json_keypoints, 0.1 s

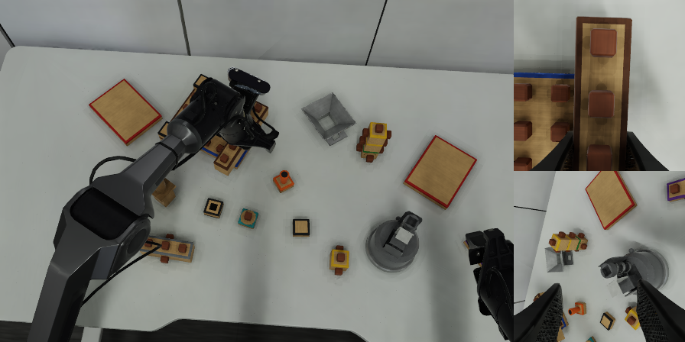R 229 -304 260, 70 3 -71, -65 -36 -66, 51. L 487 58 57, 25 -11 -96, -42 -91 -1, 31. Camera 28 -14 943, 40 4 -92, 9 -100 0
{"right": {"points": [144.0, -307.4, 345.1, 251.6, -290.9, 283.5, 205.4, -316.5, 236.5]}, "left": {"points": [457.7, 70.7, 172.8, 476.6, 34.7, 57.0, 498.2, 81.2, 57.4]}}

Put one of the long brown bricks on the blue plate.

{"right": {"points": [144.1, -307.4, 344.9, 251.9, -290.8, 283.5, 205.5, -316.6, 236.2]}, "left": {"points": [457.6, 72.2, 166.9, 482.3, 50.0, 51.1, 490.7, 68.1, 51.2]}}
